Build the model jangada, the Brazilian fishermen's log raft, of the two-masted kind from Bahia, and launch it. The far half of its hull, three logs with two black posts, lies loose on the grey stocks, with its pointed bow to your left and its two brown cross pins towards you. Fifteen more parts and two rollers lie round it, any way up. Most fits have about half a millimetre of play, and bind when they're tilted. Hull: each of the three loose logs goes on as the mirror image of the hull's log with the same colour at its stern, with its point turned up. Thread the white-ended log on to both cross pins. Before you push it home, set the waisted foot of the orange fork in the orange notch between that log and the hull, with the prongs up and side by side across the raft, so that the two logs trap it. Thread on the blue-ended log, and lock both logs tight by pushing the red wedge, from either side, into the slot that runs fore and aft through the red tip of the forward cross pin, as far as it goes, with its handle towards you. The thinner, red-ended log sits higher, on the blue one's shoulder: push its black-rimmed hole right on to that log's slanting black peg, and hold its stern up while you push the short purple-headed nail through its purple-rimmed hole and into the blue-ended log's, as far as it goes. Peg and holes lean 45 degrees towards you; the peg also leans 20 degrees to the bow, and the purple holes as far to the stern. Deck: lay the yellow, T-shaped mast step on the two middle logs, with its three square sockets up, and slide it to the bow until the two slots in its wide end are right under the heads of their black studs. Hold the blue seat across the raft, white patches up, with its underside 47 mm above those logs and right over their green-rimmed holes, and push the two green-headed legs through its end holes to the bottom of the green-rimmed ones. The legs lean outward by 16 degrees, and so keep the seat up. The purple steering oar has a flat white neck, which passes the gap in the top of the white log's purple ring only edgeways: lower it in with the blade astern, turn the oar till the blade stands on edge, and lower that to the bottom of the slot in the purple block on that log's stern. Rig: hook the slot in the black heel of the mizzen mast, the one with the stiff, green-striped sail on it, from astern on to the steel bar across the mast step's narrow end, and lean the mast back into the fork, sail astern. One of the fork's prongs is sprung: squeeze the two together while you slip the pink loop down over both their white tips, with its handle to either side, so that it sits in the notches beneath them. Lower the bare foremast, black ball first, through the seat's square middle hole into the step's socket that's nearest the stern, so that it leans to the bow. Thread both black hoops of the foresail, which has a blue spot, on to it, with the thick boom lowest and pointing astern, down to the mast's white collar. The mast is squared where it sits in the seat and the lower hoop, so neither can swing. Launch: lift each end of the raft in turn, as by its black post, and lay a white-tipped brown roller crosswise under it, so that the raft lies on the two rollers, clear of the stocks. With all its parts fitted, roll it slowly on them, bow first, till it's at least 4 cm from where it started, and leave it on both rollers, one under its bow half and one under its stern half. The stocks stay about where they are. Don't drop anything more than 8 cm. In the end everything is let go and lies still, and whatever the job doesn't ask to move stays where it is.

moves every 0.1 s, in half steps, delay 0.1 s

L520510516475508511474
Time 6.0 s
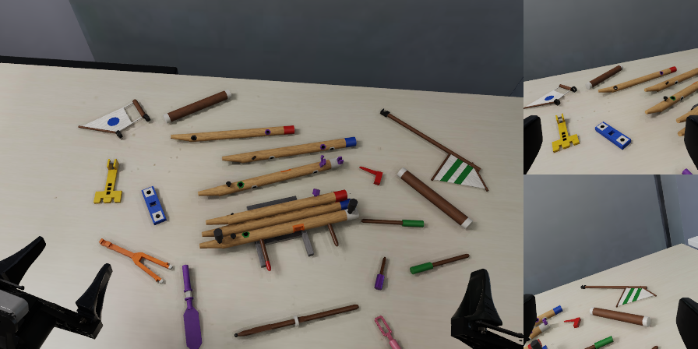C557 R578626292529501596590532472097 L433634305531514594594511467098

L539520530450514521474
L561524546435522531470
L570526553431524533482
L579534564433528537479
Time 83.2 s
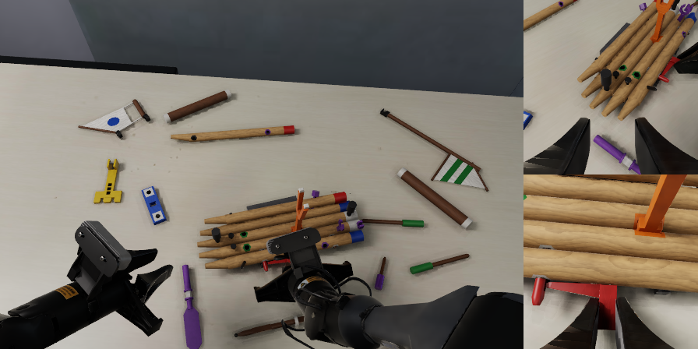C557 R512680320484576563596499526011 L461646308557556560572501431030

hold
R504498502
R506500503
R506500501
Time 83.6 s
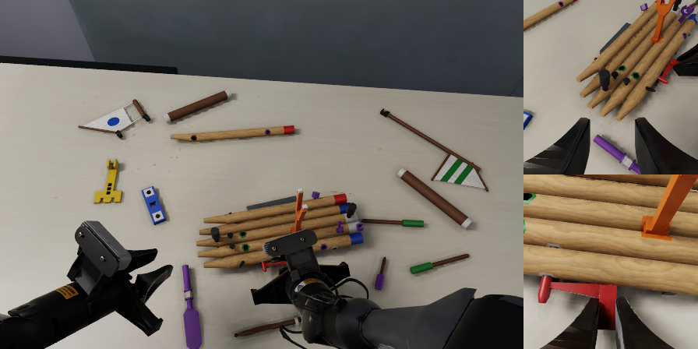C557 R511680319483575563596499527011 L461646308557556560572501431030

R506500501
R506500501
R504500502
R504500502
R504500502
R504500502
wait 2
R498500500500502500490
R490500497500504500490
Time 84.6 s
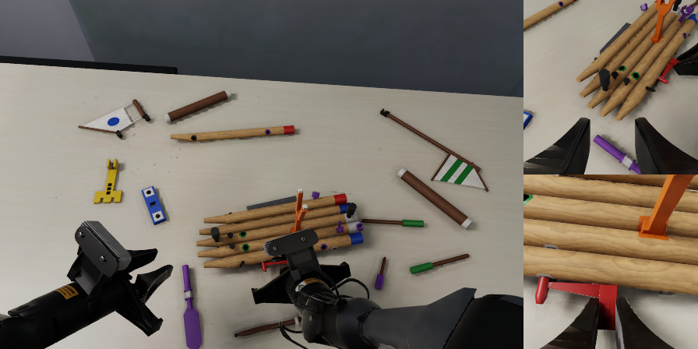C557 R511679319483575564596499527011 L461646308557556560572501431030

R488500497
R482500498500504500490
R476500496
R474500497500502500490
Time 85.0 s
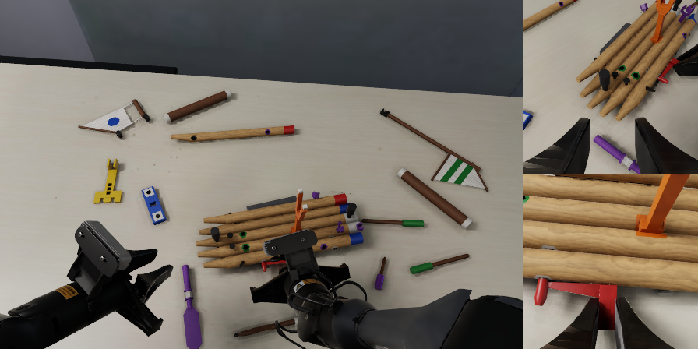C557 R511680319486575564597498523011 L461646308557556560572501431030

R471500495
R467498495
R465498495
R500500500500500500490
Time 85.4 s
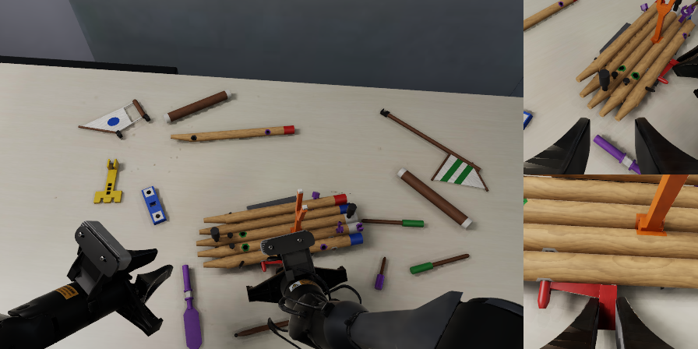C557 R510679319489575565598498519011 L461646308557556560572501431030

R500500500
hold
hold
hold
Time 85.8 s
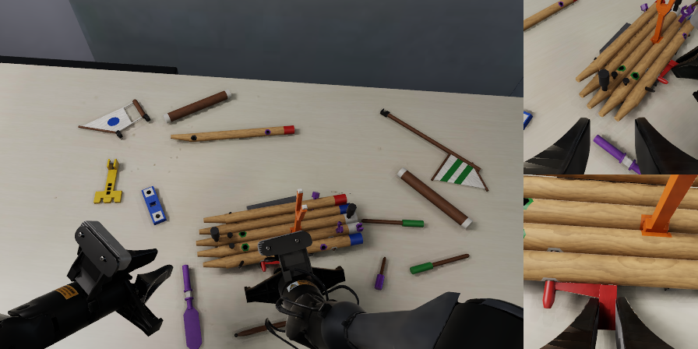C557 R509679319489575565598497520011 L461646308557556560572501431030

R494502499
R488504497
R488504497
R484504498
R480502498500500502490
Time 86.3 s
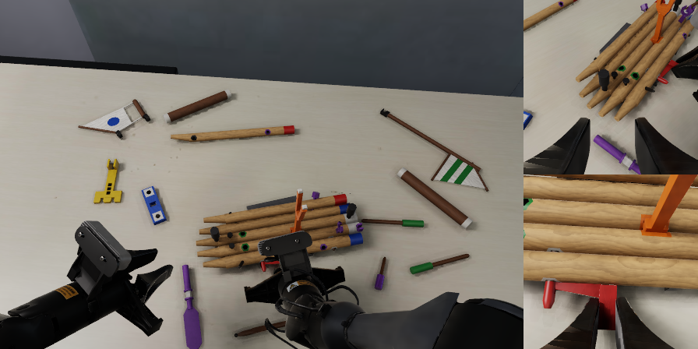C557 R509679319489575565598497519011 L461646308557556560572501431030

R476502498
R474502497
R470502497
R466502497
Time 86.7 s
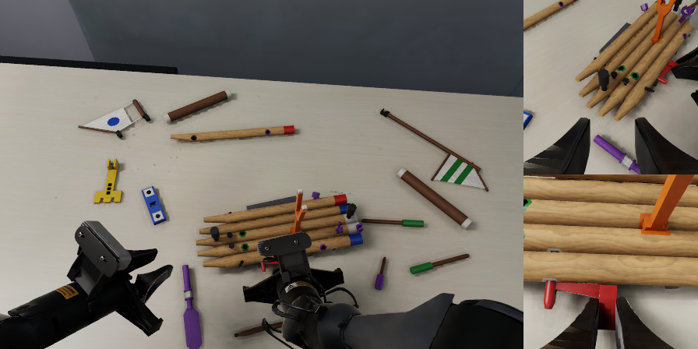C557 R509679319491575566599498517011 L461646308557556560572501431030

R470502497
R473500495
R477500494498494502490
R479500496498494502490
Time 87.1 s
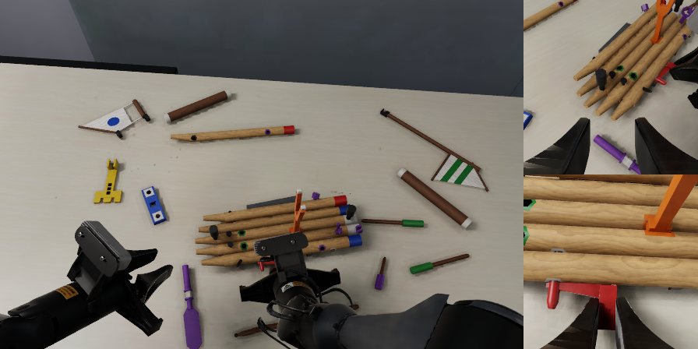C557 R507679319490575566599498517011 L461646308557556560572501431030

R481502494498494502490
R481502496
R481502496
R485502495
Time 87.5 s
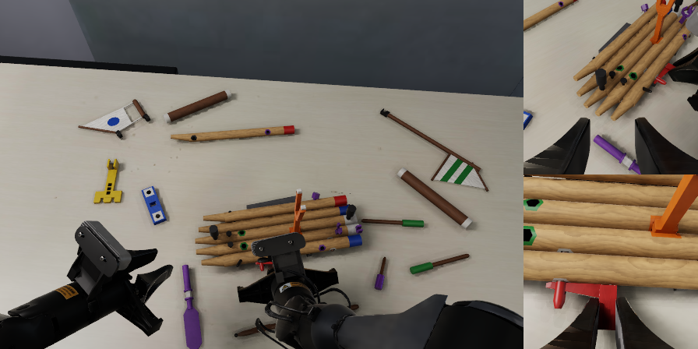C557 R506679319490575566598498518011 L461646308557556560572501431030

R490502497
R496502498
hold
hold
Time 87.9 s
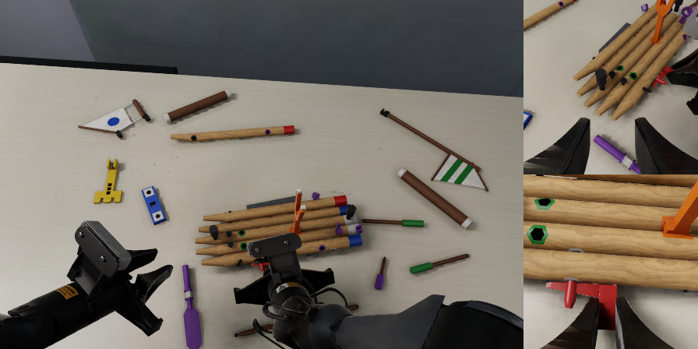C557 R505680318488575565598499519011 L461646308557556560572501431030

hold
R500500498500500500514
R500500498500500500506
hold
hold
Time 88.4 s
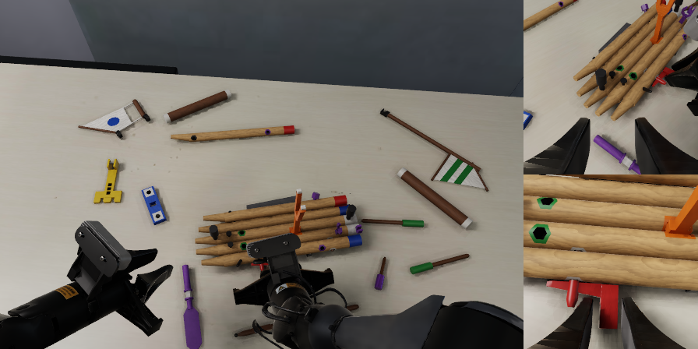C557 R505680318488575565598499520018 L461646308557556560572501431030

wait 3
R503492492
R504486483
R506478481
R510474483
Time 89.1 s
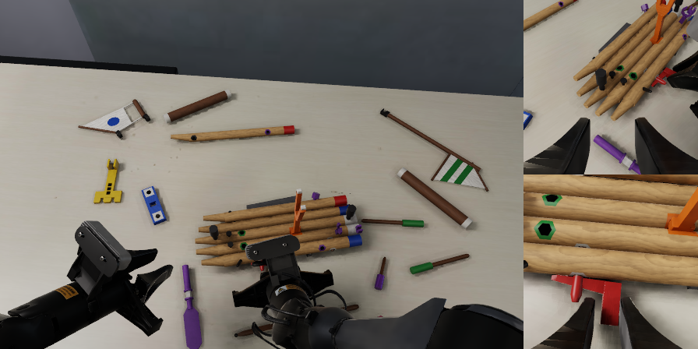C557 R504679317487575565598499520017 L461646308557556560572501431030

R510472483
R510474483
R505478491502502500533
R500482500504502502533
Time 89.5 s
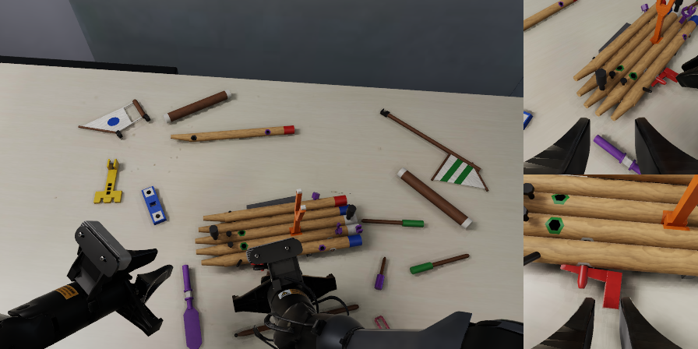C557 R504675314487575564598499521030 L461646308557556560572501431030

R494496505502506502519
R488506505500508502500
R482508506500510502500
R482510506500510502500
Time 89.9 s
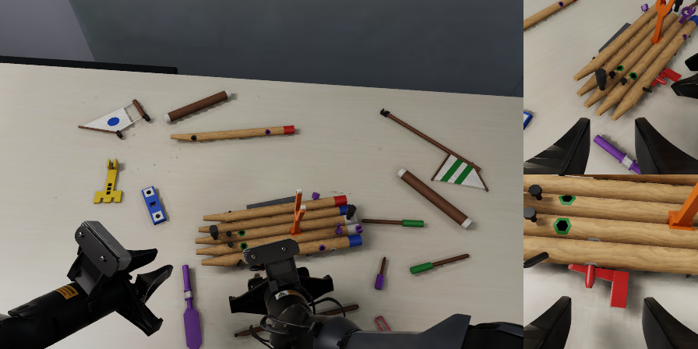C557 R503676313487575564598500520049 L461646308557556560572501431030

R488504505500506502500
R492500505
R497504510
R498512516
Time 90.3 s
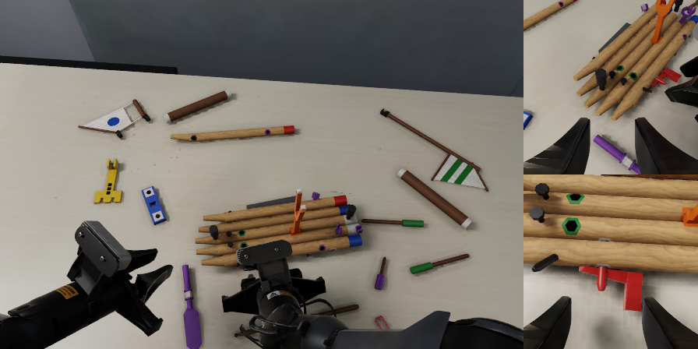C557 R500677314488576564598501518049 L461646308557556560572501431030

R500516520
R500514522
R500512518
R500514520
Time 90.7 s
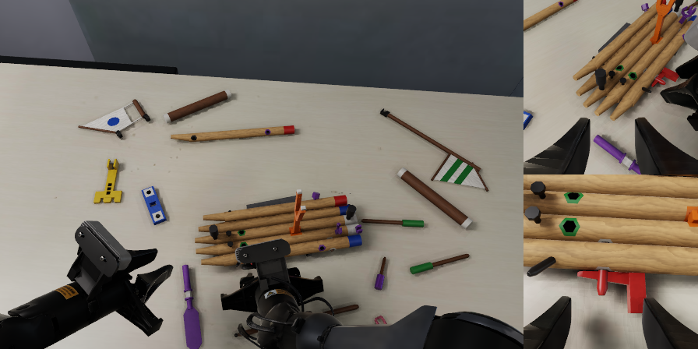C557 R500679315488575564598501517049 L461646308557556560572501431030

R500518522
R502520524
R504520520
R507514513
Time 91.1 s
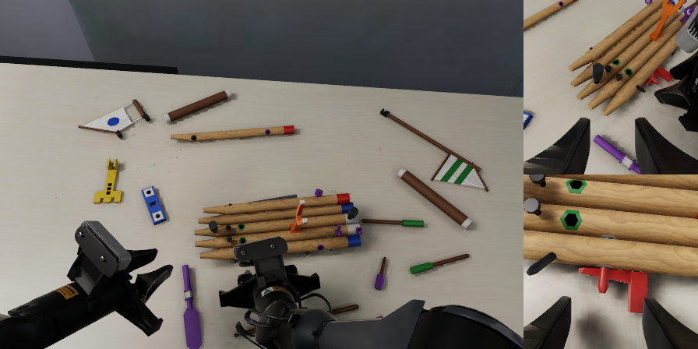C557 R499680317487575565598501518049 L461646308557556560572501431030

R509510509
R511506509
R513504507
R513506507
R513506507
R513506507500502498460
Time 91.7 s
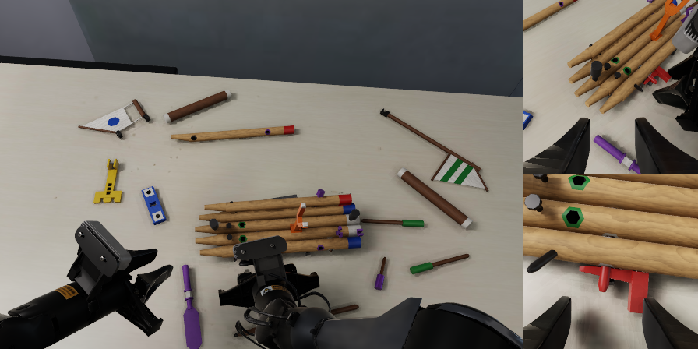C557 R499680317487575565598502518049 L461646308557556560572501431030

R513506507500502498460
R506506503498500500465
R502506500498500500485
R506504501
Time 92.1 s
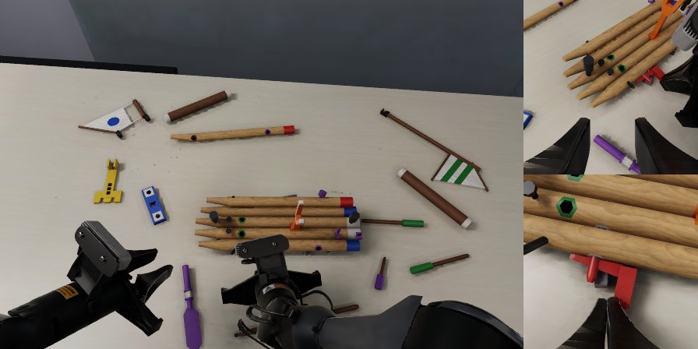C557 R500681318487575565598501518000 L461646308557556560572501431030

R506504501
R506504501
R506502501
R506502501
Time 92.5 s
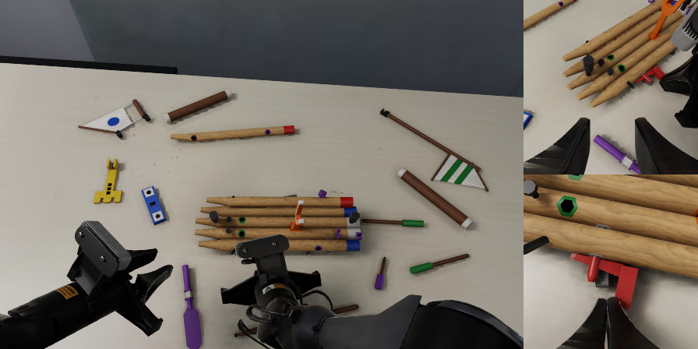C557 R500681318487575565598501518000 L461646308557556560572501431030

R506502501
R506502501
R504502500
R504502500
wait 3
R502502500500500500514
R502502500500500500509
R502502500500500500506
hold
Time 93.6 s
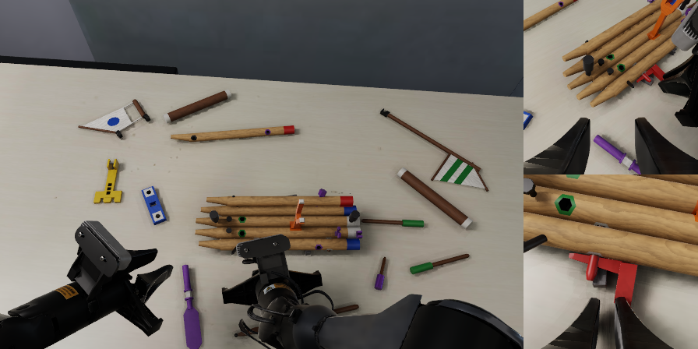C557 R500681318488575565598501517010 L461646308557556560572501431030

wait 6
R494494501
R488488499500500504500
R488486499
R488484499
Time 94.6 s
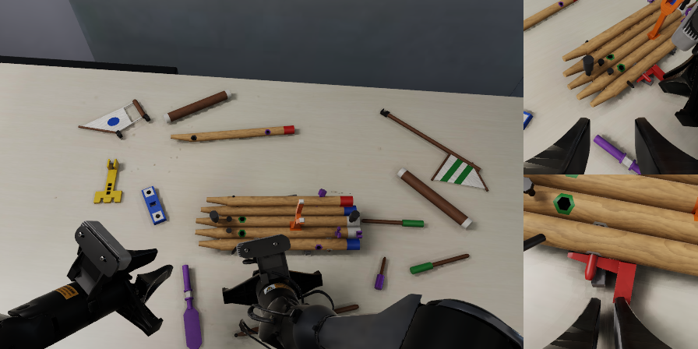C557 R500681318488575565598501517009 L461646308557556560572501431030

R488480499
R488476497
R486472499500498504540
R484468500501498506540
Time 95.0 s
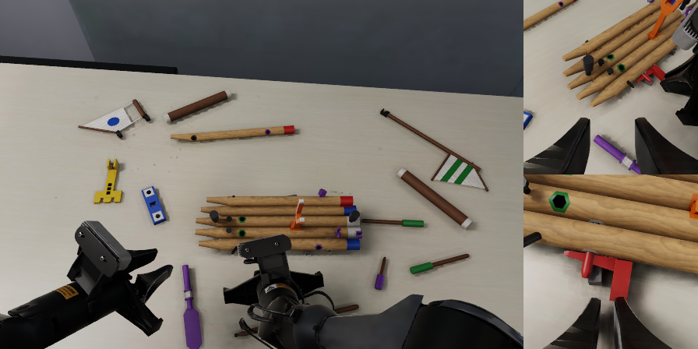C557 R501681318490576564599500516024 L461646308557556560572501431030

R484474504509504505529
R482482506515512505509
R479482506521518506500
R477482506525520506500
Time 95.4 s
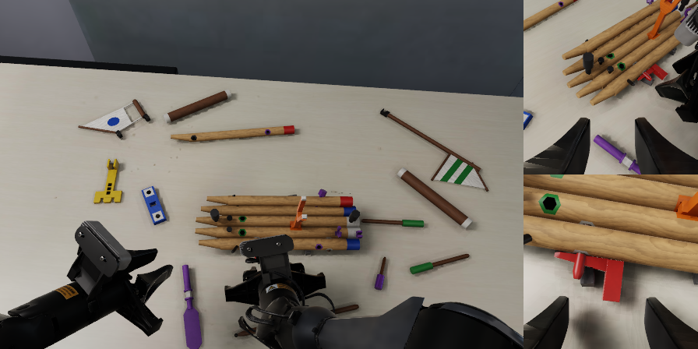C557 R502680318493574567599499511052 L461646308557556560572501431030

R474480505523520506500
R474480505523520506500
R478482502515512507500
R480482502509506507500
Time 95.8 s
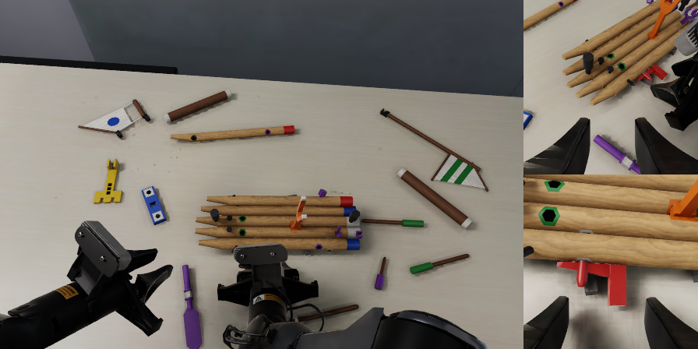C557 R501680319501566575600498500052 L461646308557556560572501431030

R482482500505500506500
R482482500505496506500
R482482498505496506500
R482482498503496506500
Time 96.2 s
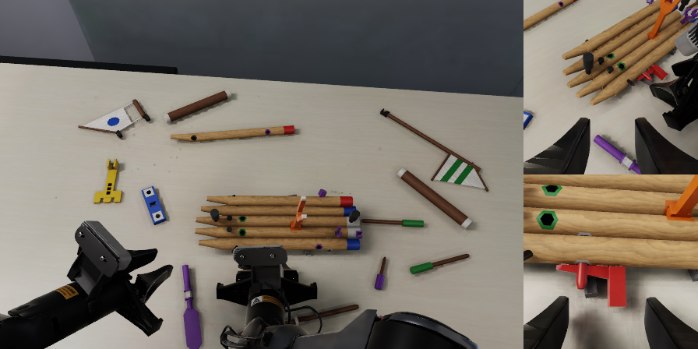C557 R501680319502565576600499499052 L461646308557556560572501431030

R484484500
R488486501
R490490501
R494494499
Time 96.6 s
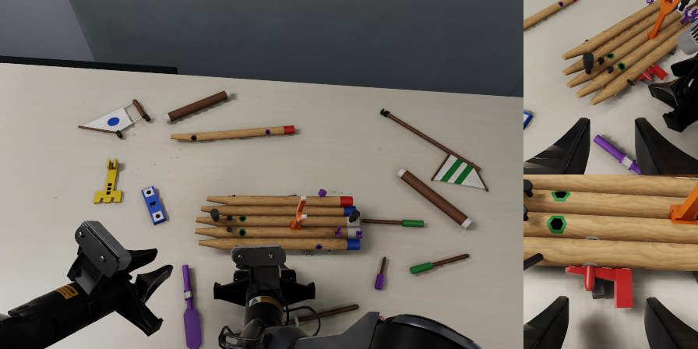C557 R499678319500564577600500499052 L461646308557556560572501431030

R496496500
R496498500
hold
hold
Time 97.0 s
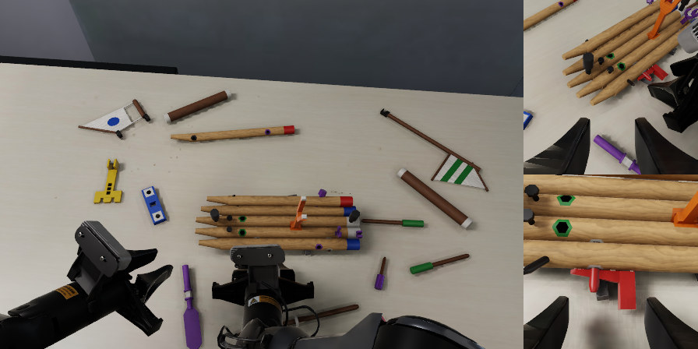C557 R499678319500564577600501500052 L461646308557556560572501431030

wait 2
R504506502502500498500
R507510505
R505516512508500499500
R508522517512502501500
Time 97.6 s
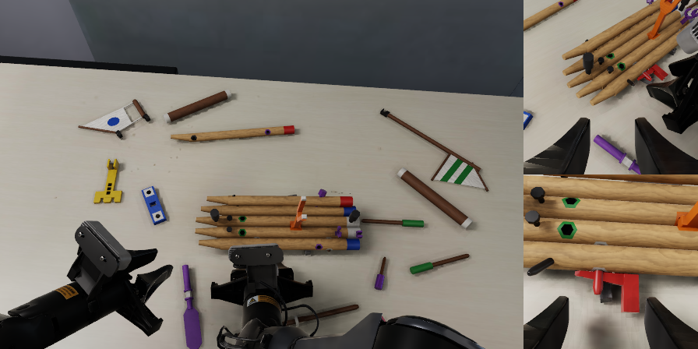C557 R498678320498563577600501501052 L461646308557556560572501431030

R510520517510502501500
R510516515506502501500
R508514515
R508514517
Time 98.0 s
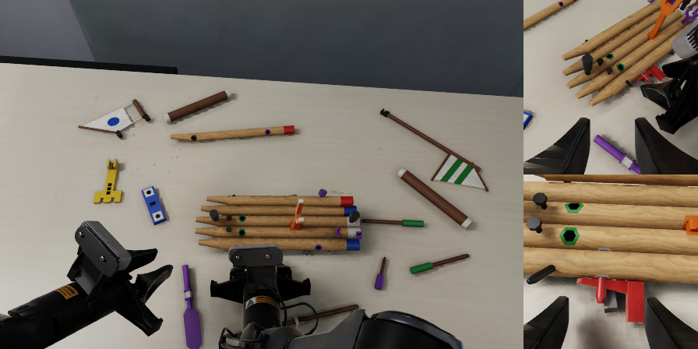C557 R497679322496559580600503502052 L461646308557556560572501431030

R506514519502504500500
R504512518
R505510510
R506508501498502500500
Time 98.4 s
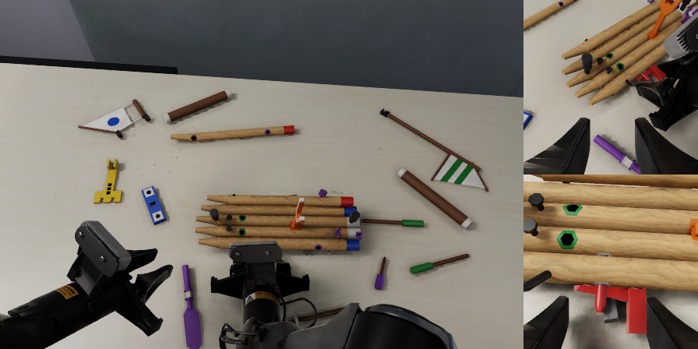C557 R497680324497559581600503502052 L461646308557556560572501431030

R508508501
R508508501
R508508501
R508508499
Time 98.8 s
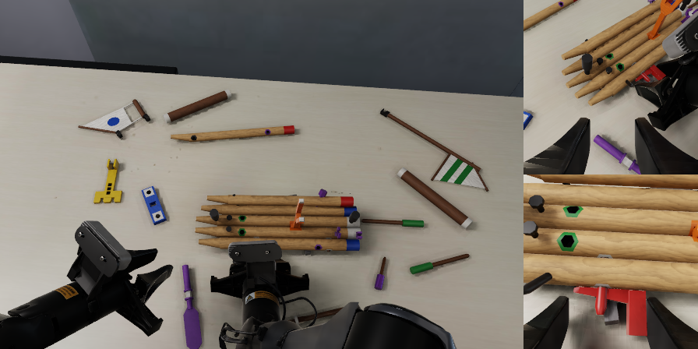C557 R497680324496559581600503502052 L461646308557556560572501431030

R508508499
R508508499
R508506499
R506506499
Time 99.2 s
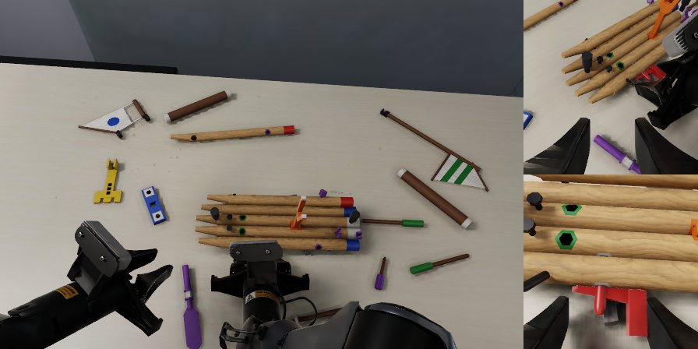C557 R497681324497559581600504501052 L461646308557556560572501431030

R504506500
R502504498
hold
hold
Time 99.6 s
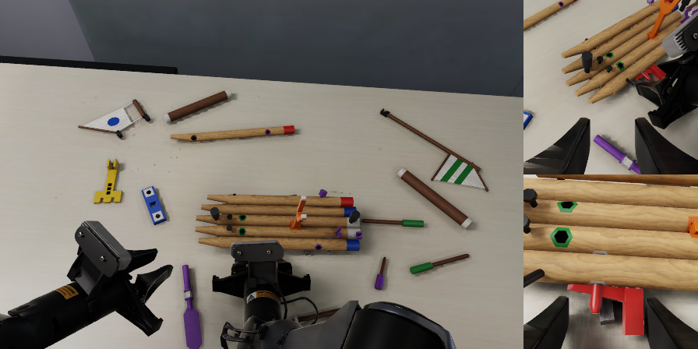C557 R498681324497559580600503501052 L461646308557556560572501431030

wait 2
R500500500500500500460
R500500500500500500460
R500500500500500500462
R498498500500500500476
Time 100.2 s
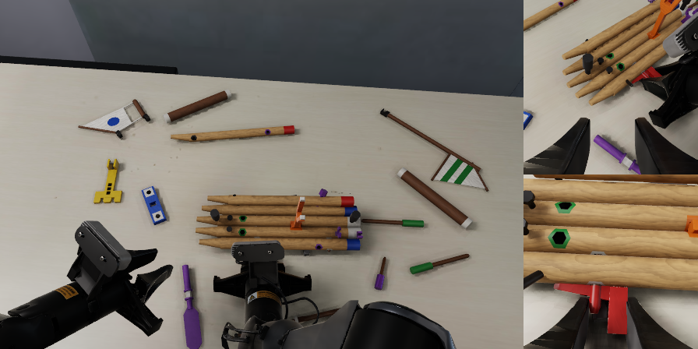C557 R498681324497560580600503501024 L461646308557556560572501431030

R498498500500500500476
R498498500500500500476
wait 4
R502496498500496502490
R505494493500490502490
